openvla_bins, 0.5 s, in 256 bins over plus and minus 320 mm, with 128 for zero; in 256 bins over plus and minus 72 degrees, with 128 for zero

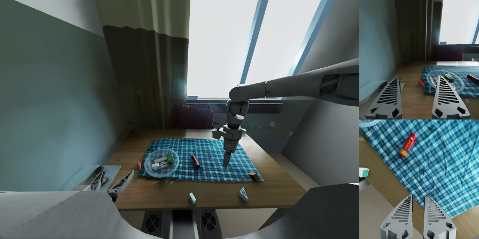R 274 254 591, 5 92 39, 63 -33 71, 36. L -277 241 452, -3 -23 97, 100 -1 2, 118. Base. Camera 586, 1 -89 -45

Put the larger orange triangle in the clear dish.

182 137 125 127 156 139 80 128 128 128 128 128 128 252 128 128 128
